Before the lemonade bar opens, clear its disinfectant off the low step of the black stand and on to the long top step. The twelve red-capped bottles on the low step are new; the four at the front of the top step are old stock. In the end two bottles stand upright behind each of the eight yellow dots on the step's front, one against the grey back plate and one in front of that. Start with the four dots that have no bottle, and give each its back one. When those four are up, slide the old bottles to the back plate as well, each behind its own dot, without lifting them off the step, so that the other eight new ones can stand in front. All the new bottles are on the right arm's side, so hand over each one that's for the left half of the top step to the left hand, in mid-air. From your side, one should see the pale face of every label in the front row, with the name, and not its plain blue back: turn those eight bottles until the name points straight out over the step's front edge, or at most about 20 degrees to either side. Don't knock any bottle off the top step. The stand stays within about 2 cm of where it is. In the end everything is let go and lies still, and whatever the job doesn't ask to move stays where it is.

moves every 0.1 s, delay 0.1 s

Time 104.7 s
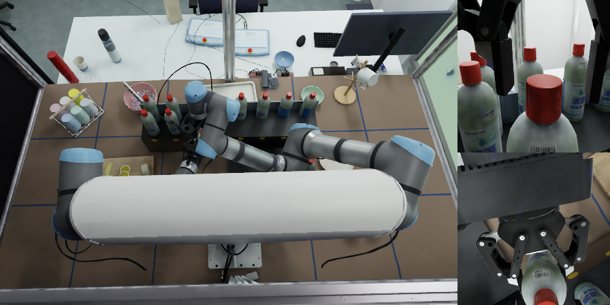C567 R465779390500600500413500550057 L465799395530534589595500468057

R542481502
R560496502501501500500 L506499506500497500490
R576510503500502500500 L511499513500494500490
R589520504500504500500 L520499528500484500490
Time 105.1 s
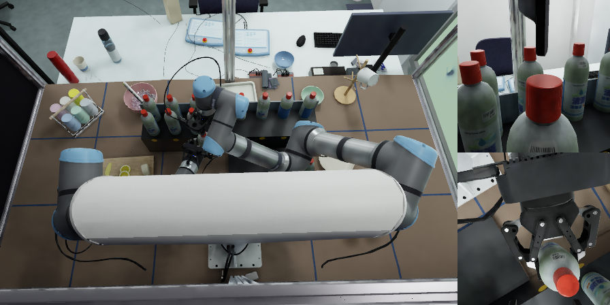C567 R474775390500600500413500550057 L465799395530534589595500468057

R597525504500506500500 L527500543500474500490
R601529503500507500500 L531501558501470500490
R604531501500508500500 L533501570501469500490
R603535496500508500500 L528500572501476500490
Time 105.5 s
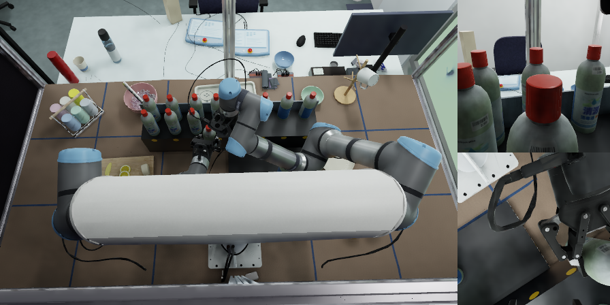C567 R496780392499600500416500554057 L471800404514535593599500485057

R603537492500508499500 L524500571501484500490
R600541486500508500500 L517500560501491500490
R598544481500509500500 L512501551501495500490
R594548474500509500500 L507500535
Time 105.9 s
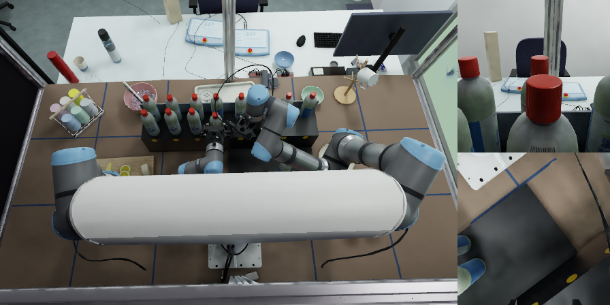C567 R521789391500600500419500559057 L477800420500534594600500500057

R591551468500509500500 L504500523
R586552464500508500500 L502499513
R582553461500508500500 L501499507
R573548463500506500500 L500499504
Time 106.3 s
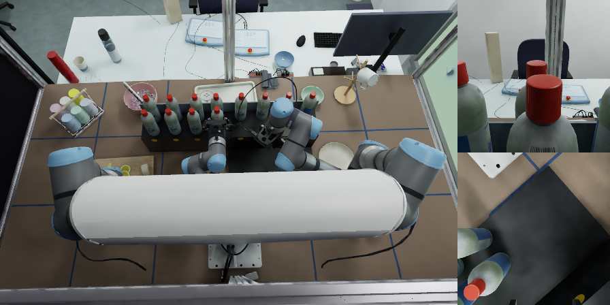C567 R543801385499600500424500565057 L478800426498534594600500502057

R566544466501505500500 L500499503
R554536472501503500500 L500499502
R544530477
R530520485
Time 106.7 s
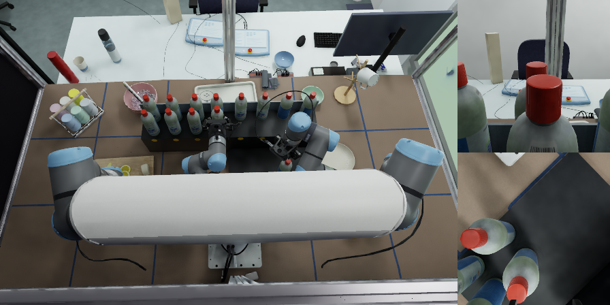C567 R559812377499600500427499568057 L478800427498534594600500502057

R518513490
R510507495
R504504497
R502502499
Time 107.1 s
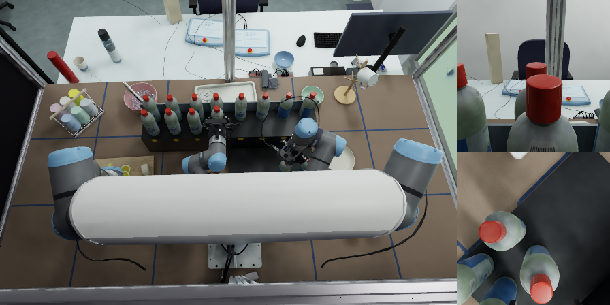C567 R565816374499600501427499569057 L478800427498534594600500502057

hold
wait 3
R497506498 L500503500
R495512496 L500506500
R494521495 L500508501
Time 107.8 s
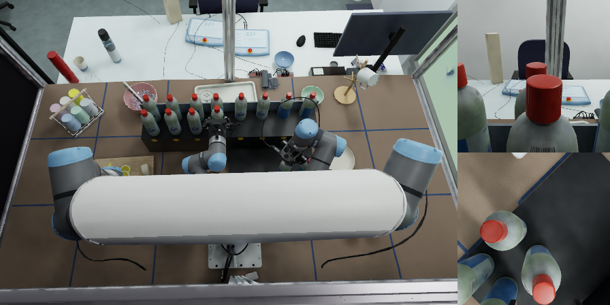C567 R565816374499600501427499569057 L478800427498534594600500502057

R495528496 L500509501
R497528497 L500507500
R498526498 L500505500
R499518499 L500504500
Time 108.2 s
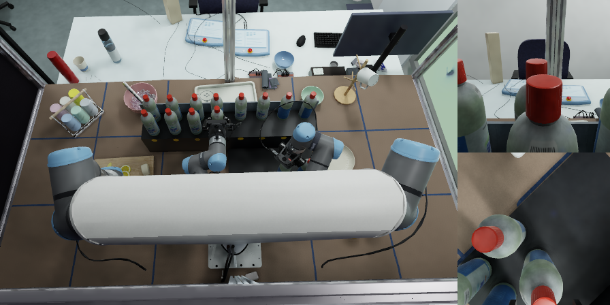C567 R564823373499600501427499569057 L478802428498534594600500502057

R500512500 L500503500
R500507500 L500502500
R501504500
R501502500
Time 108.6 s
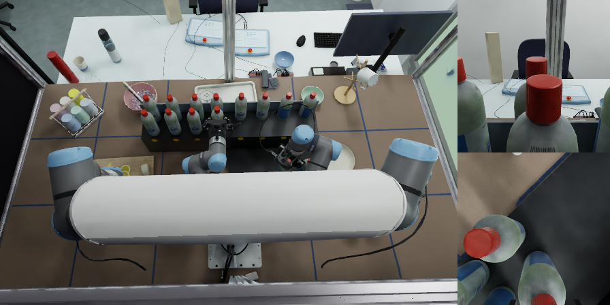C567 R564825373499600501427499569057 L478802428498534594600500502057

hold
hold
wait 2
R500499500499501499460 L500500500500500500531
R500499500499501500460 L500500500500500500531
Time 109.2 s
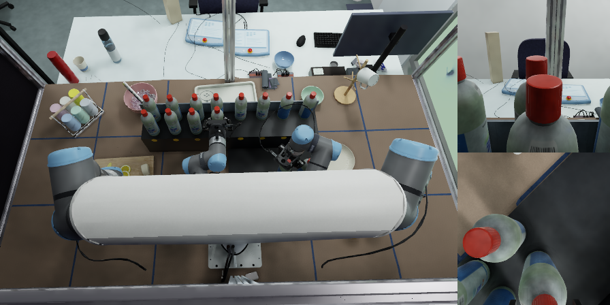C567 R564826373499600501427499569057 L478802428498534594600500502057

R500499500499501500460 L500500500500500500531
L500500500500500500531
R500499501500500500460 L500500500499500500523
R499499501500500500460 L500500500499500500509
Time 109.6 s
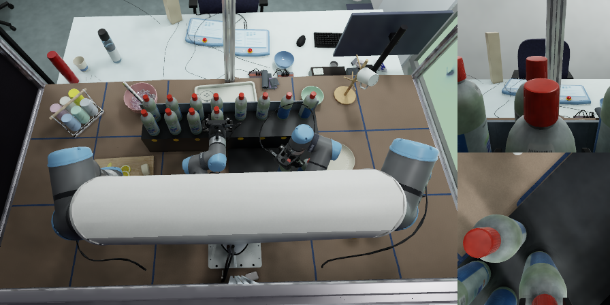C567 R564826373500600500428500569039 L478802428498534594600500502084

R499499501501500500460
R499499500501499500460
hold
hold
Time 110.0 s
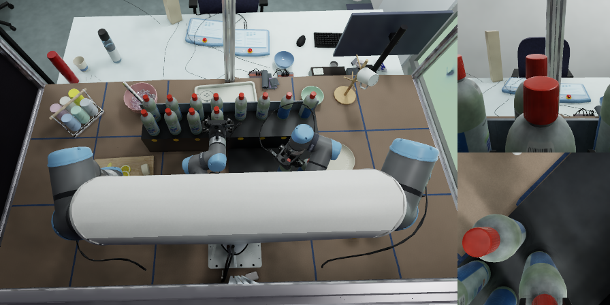C567 R564826373500600500428500569039 L478803427498534594600500502087

hold
hold
hold
hold
